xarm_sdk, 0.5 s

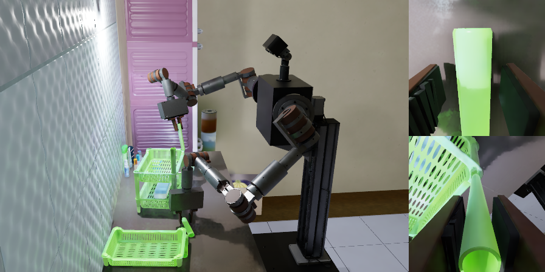R 455 -95 321, -22 31 -93, -86 -51 4, 19. L 450 292 24, 5 0 -100, -98 -19 -5, 37. Camera 528 1773 958, -10 -93 -34, -99 11 0
right.set_servo_cartesian([454.8, -95.3, 321.1, 177.8, 22.0, -60.4])
right.set_gripper_position(219)
left.set_servo_cartesian([449.6, 292.4, 23.8, -176.9, -0.3, -79.1])
left.set_gripper_position(440)

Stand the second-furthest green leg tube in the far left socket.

right.set_gripper_position(4)
left.set_servo_cartesian([449.4, 293.1, 21.6, -176.9, -0.3, -79.5])
left.set_gripper_position(224)
